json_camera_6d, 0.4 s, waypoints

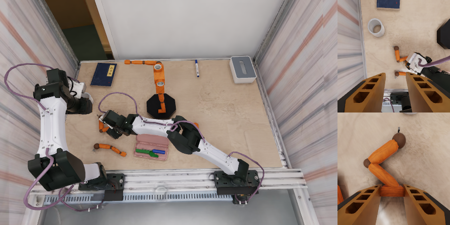R -283 83 1014, -50 10 86, 52 -75 40, 40. L -369 -15 837, -1 17 98, 100 -1 1, 39. Camera 939, 0 -50 -87
{"right": {"position": [-0.283, 0.083, 1.014], "rotation": [-0.686, -0.650, -0.327, 0.525, -0.754, 0.396], "gripper": 0.040}, "left": {"position": [-0.369, -0.015, 0.837], "rotation": [-0.016, -0.985, 0.174, 1.000, -0.015, 0.010], "gripper": 0.039}}

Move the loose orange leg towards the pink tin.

{"right": {"position": [-0.282, 0.083, 1.014], "rotation": [-0.682, -0.651, -0.334, 0.527, -0.754, 0.393], "gripper": 0.055}, "left": {"position": [-0.369, -0.015, 0.836], "rotation": [-0.018, -0.985, 0.171, 1.000, -0.017, 0.007], "gripper": 0.039}}
